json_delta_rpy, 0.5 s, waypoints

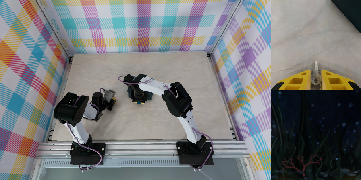R 295 6 37, 1 0 -100, -14 -99 0, 24. L 332 186 13, 71 -41 -57, -51 -86 -1, 13. Camera -165 9 966, 51 2 -86, -1 -100 -3

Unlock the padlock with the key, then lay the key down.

{"right": {"position": {"x": 0.0, "y": 0.0, "z": 0.1}, "grip": 0.08}, "left": {"position": {"x": 4.2, "y": -4.3, "z": -1.2}, "rotation": {"roll": -1.3, "pitch": -0.1, "yaw": -2.1}, "grip": 0.00}}
